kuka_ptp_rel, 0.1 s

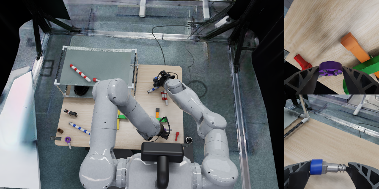R joints -39 -76 14 -46 64 18 -5, 624 -25 53, 65 35 -68, 47 -88 0, 56. L joints -10 -91 60 -112 44 10 -24, 268 -55 67, 18 -35 -92, 72 69 -13, 34. Camera -23 53 1304, 38 2 -92, 5 -100 0

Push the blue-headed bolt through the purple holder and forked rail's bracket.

R: PTP_REL {A1 -0.01, A2 1.79, A3 -1.20, A4 -2.15, A5 -1.22, A6 -0.55, A7 2.81}
R: GRIP(46.0)
L: GRIP(20.7)
